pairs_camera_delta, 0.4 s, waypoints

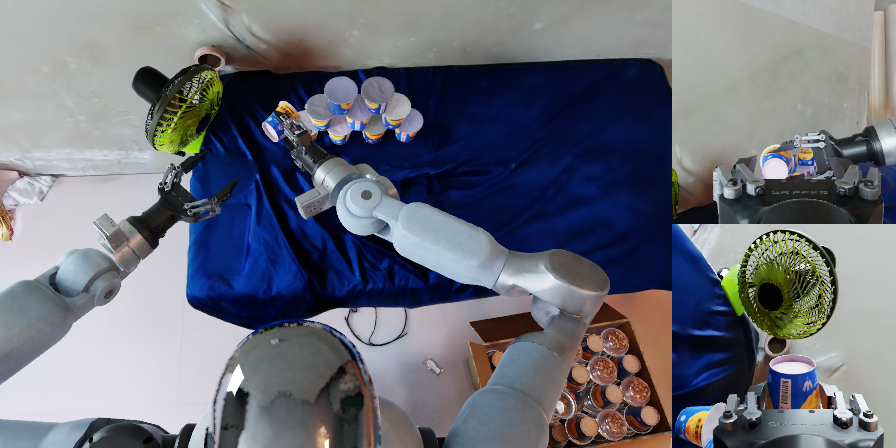R -114 -203 1145, -55 -60 59, -15 -62 -77, 56. L -206 -105 1021, 68 -66 33, 73 62 -27, 81. Camera 1159, 0 -41 -91

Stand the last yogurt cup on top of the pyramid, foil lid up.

R: position x=+35 y=-24 z=-15 rotation rx=+16.8 ry=+18.1 rz=-7.8 grip=-29 | L: position x=+0 y=+0 z=+0 rotation rx=+0.0 ry=-0.1 rz=+0.0 grip=+1
